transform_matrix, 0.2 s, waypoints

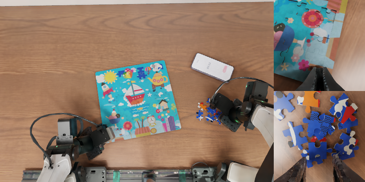R 221 -290 27, 18 11 -98, 77 -64 6, 34. L 138 157 20, 28 -60 -75, -90 -43 1, 0. Camera 27 30 890, 33 1 -95, 0 -100 -2
right matrix: 0.616 0.768 0.175 0.221 0.762 -0.637 0.112 -0.290 0.198 0.065 -0.978 0.027; gripper: 0.034
left matrix: 0.329 -0.902 0.280 0.138 -0.677 -0.432 -0.595 0.157 0.658 0.006 -0.753 0.020; gripper: 0.000

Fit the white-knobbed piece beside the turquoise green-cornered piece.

right matrix: 0.613 0.775 0.153 0.219 0.768 -0.630 0.115 -0.290 0.186 0.047 -0.981 0.016; gripper: 0.035
left matrix: 0.348 -0.900 0.262 0.130 -0.704 -0.436 -0.561 0.162 0.619 0.011 -0.785 0.011
